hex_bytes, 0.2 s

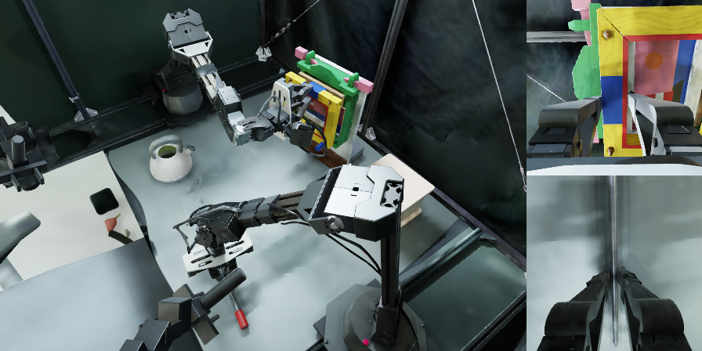R -100 782 356, 1 100 -3, -91 -1 -41, 7. L 108 517 710, 74 3 67, -2 100 -1, 25. Camera 794, -1 76 65, 100 1 0

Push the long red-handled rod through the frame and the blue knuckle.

7EF8097DF7FE7FE805FFF800800800800800800FFF
